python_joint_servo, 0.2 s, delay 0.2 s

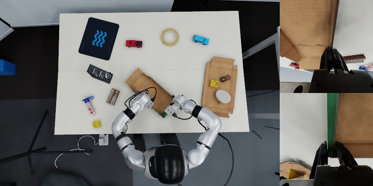R joints -90 -50 97 1 6 10 62, 281 -108 29, -2 -1 -100, 71 70 -2, 22. L joints -70 40 -60 12 39 4 -84, 341 118 41, 21 17 -96, -72 70 -3, 2. Camera 224 109 1222, 11 0 -99, -4 -100 0
right.servo_j([-1.575, -0.880, 1.697, 0.025, 0.097, 0.179, 1.084])
right.gripper.move(0.022)
left.servo_j([-1.215, 0.690, -1.040, 0.212, 0.684, 0.078, -1.471])
left.gripper.move(0.002)

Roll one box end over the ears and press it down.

right.servo_j([-1.568, -0.875, 1.707, 0.019, 0.085, 0.180, 1.078])
right.gripper.move(0.021)
left.gripper.move(0.000)
